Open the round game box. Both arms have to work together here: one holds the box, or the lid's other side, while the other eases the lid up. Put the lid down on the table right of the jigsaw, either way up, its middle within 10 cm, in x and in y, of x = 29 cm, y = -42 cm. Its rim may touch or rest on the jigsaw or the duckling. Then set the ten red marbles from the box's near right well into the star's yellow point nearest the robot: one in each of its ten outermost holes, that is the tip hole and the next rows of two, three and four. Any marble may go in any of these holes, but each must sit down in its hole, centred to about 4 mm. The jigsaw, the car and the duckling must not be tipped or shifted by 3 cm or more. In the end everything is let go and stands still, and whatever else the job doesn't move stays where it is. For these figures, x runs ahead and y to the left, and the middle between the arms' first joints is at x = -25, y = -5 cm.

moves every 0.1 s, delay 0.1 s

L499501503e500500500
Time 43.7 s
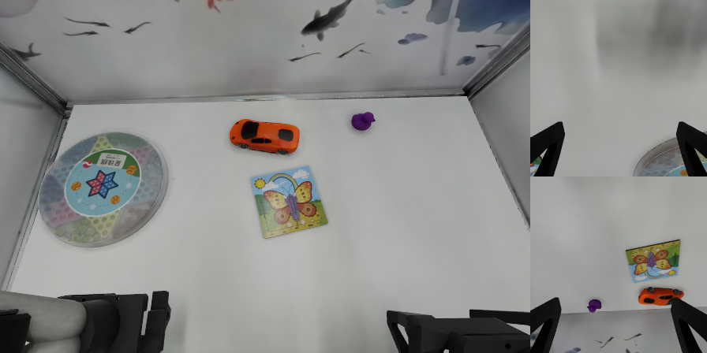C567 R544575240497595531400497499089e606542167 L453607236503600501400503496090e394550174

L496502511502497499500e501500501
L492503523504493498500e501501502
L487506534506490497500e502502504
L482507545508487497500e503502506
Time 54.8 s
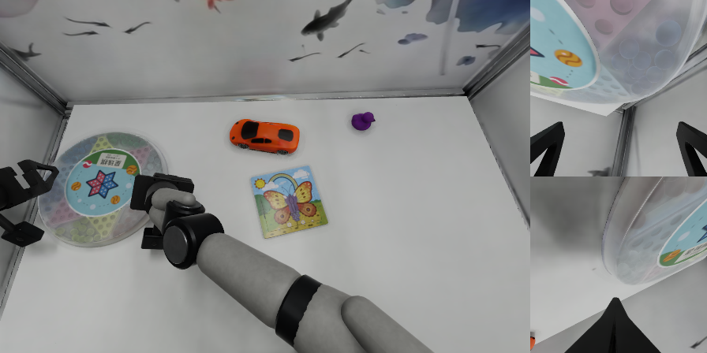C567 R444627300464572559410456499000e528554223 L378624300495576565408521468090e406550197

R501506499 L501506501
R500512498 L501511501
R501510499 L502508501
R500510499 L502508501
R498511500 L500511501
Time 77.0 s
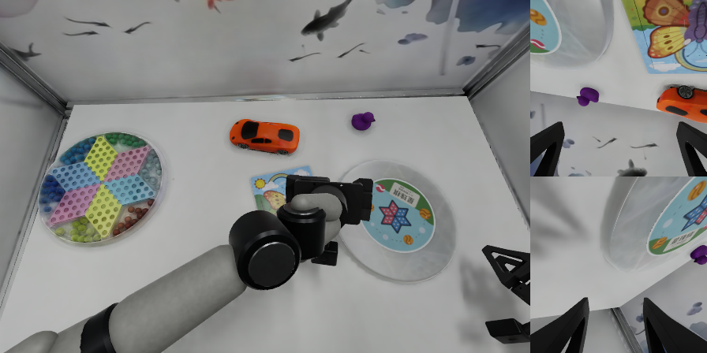C567 R609620262490571570420453536044e603520176 L531610291527576560404523515090e442565214

R515498494499502497500 L481503509500496502500
R515497495499502497500 L481503509501497502500
R515497494499502497500 L480503509501497503500
R515497494499502497500 L480503508501496503500
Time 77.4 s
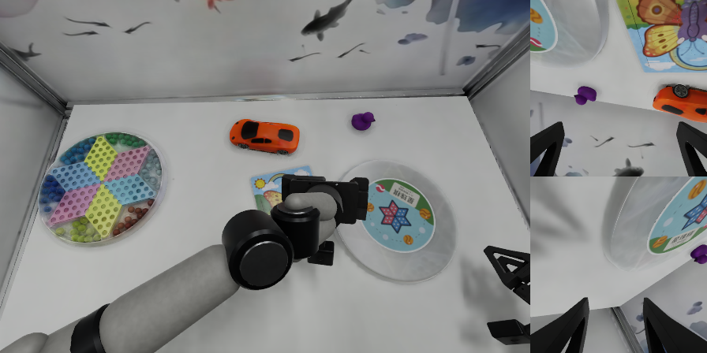C567 R609619261490571570420453536044e603519176 L528610292527576560404523515090e440564214

R514497494499502497500 L481502508500496502500
R514497494499502497500 L482502508500496502500
R514498495499502497500 L482504509500496503500
R514498495499502497500 L485505508501497503500
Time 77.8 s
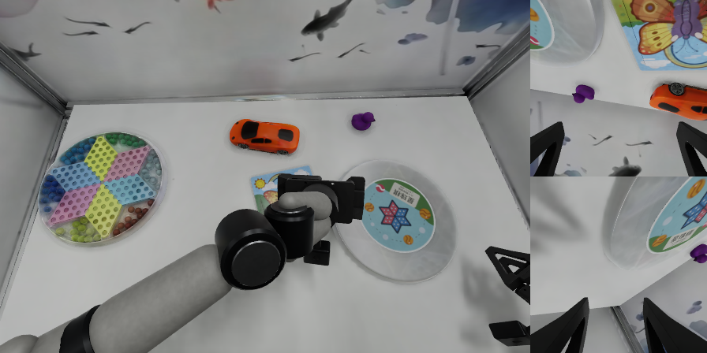C567 R609619261490571570420453536044e603519175 L527609291527576560404523514090e439564214

R514498495499501498500 L486505508501497502500
R514499495499501498500 L485505508501497502500
R510499497 L486505508500496502500
R507499498 L489503506500497502500
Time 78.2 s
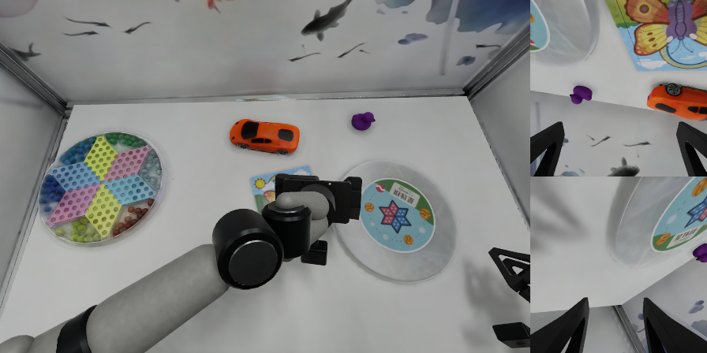C567 R611619260491572569419454537044e603518175 L525609292526576560403522513090e438564214

R504499499 L494501504
R503500499 L497502502
L497502502
L498501501
